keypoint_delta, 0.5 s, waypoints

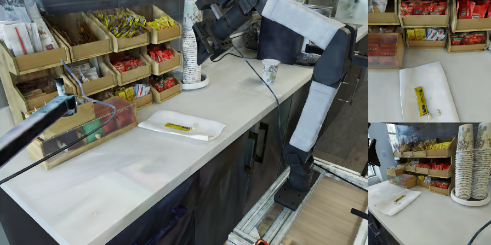R 72 263 909, -59 65 48, 64 1 77, 68. Camera 533, 0 47 88, 100 0 0

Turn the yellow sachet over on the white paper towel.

R482581515502502489481501486
